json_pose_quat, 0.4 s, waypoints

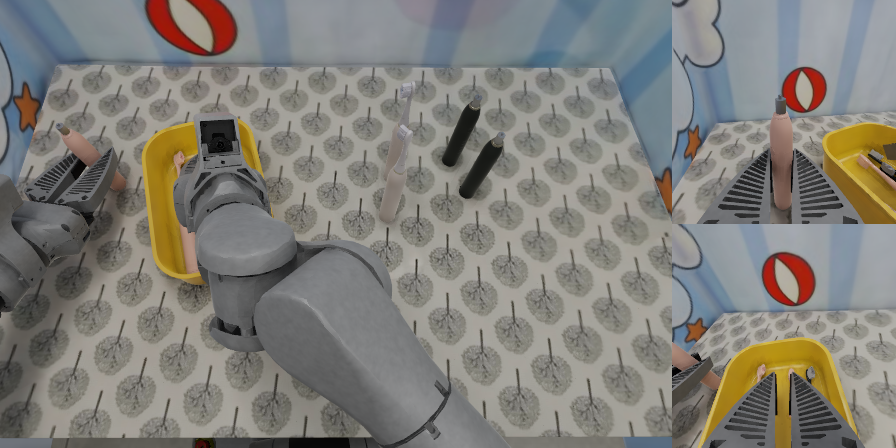R 523 94 70, 74 23 -63, 11 -97 -22, 17. L 558 253 67, 90 -29 -34, -31 -95 0, 26. Base. Camera 177 -28 580, 40 -7 -91, -16 -99 1
{"right": {"position": [0.523, 0.094, 0.070], "rotation": [0.124, -0.903, -0.003, -0.411], "gripper": 0.017}, "left": {"position": [0.558, 0.253, 0.067], "rotation": [0.091, 0.808, -0.125, 0.569], "gripper": 0.026}, "base": [0.000, 0.000, 0.000]}

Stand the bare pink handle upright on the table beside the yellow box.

{"right": {"position": [0.516, 0.105, 0.079], "rotation": [0.157, -0.893, 0.017, -0.421], "gripper": 0.064}, "left": {"position": [0.557, 0.253, 0.063], "rotation": [0.090, 0.810, -0.126, 0.565], "gripper": 0.000}}
